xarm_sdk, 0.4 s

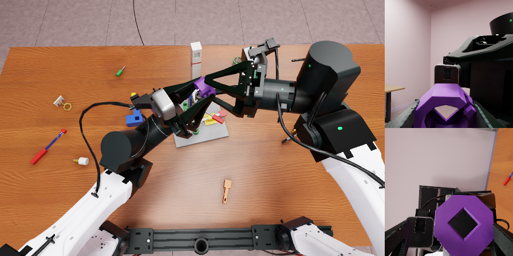R 288 -10 428, 22 97 -11, 9 -13 -99, 62. L 291 6 415, 47 -78 41, -85 -52 0, 42. Camera 58 35 795, 37 -1 -93, -2 -100 1
right.set_servo_cartesian([288.0, -10.2, 427.6, -96.4, -6.6, -12.0])
right.set_gripper_position(579)
left.set_servo_cartesian([291.1, 5.9, 415.2, 0.3, -65.9, 121.0])
left.set_gripper_position(387)

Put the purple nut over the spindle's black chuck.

right.set_servo_cartesian([294.8, -10.0, 420.2, -97.1, -5.5, -12.9])
right.set_gripper_position(581)
left.set_servo_cartesian([290.3, 3.9, 417.0, 0.6, -65.8, 120.6])
left.set_gripper_position(0)
